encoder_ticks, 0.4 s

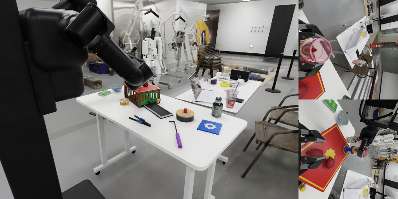R joints -42 -12 60 -93 -64 42 -39, 523 127 209, 70 44 -56, 54 -84 0, 38. L joints -69 43 -83 -63 73 16 -10, 707 230 234, 73 -45 -51, -51 -86 1, 60. Camera -326 -869 542, 66 66 -36, 70 -71 0
1569,1912,2725,984,1323,2523,1601,38,1262,2534,1107,1334,2884,2236,1934,60

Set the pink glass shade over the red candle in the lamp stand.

1569,1912,2725,984,1323,2523,1601,39,1313,2551,1119,1325,2876,2127,1936,19
